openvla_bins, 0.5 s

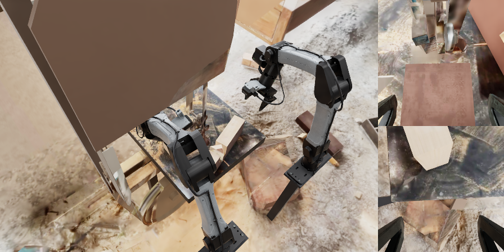R 273 -98 1178, -32 75 58, -62 -62 48, 79. L -33 48 1115, 50 16 85, 59 65 -47, 97. Camera 1015, 0 -59 -81

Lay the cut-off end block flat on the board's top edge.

138 123 134 128 133 138 208 128 128 128 128 128 128 255
